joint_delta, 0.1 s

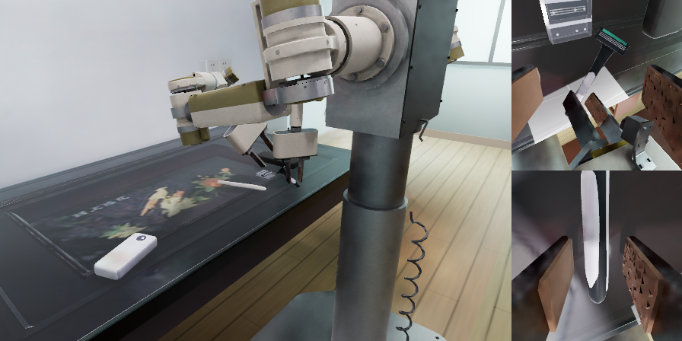R joints -28 67 -111 -118 -88 -58, 333 -140 21, 0 1 -100, -57 -82 0, 34. L joints 14 99 -49 -114 72 -46, 434 -120 85, -37 -47 -80, 3 -87 50, 69. Camera -302 839 504, 59 -72 -36, -77 -63 -1

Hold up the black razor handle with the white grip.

R496500502496502499499 L501501501501500502499
